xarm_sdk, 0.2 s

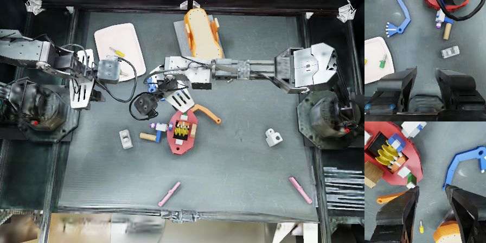R 26 43 107, 0 -1 -100, 77 63 0, 36. L 6 240 200, 1 -32 -95, -100 -2 0, 27. Camera -284 22 937, 28 0 -96, 2 -100 1
right.set_servo_cartesian([26.4, 43.4, 106.9, -179.8, 0.5, 129.3])
right.set_gripper_position(447)
left.set_servo_cartesian([5.9, 239.5, 200.2, -179.9, -19.0, -89.1])
left.set_gripper_position(325)

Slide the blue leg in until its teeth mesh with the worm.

right.set_servo_cartesian([50.8, 61.8, 88.2, -179.3, 0.8, 118.9])
right.set_gripper_position(453)
left.set_servo_cartesian([2.9, 240.4, 199.1, -180.1, -18.5, -90.2])
left.set_gripper_position(330)
